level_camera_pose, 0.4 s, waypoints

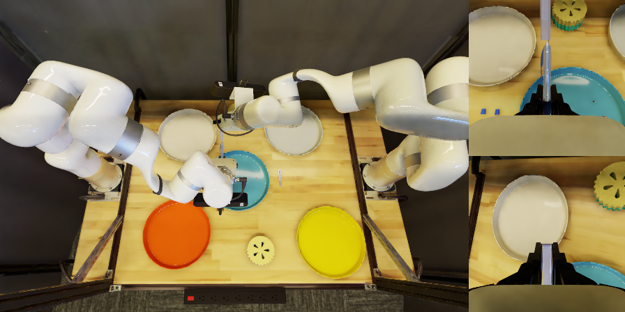R -38 806 440, -43 85 32, 90 38 20, 10. L -41 881 333, -1 79 61, 100 1 0, 10. Camera 1015, 0 93 37, 100 0 0
R491702360457585532590538520010 L490720333499579561600501500010

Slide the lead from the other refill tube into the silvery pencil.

R490700359458581541590536524004 L490720333499579561600501500004
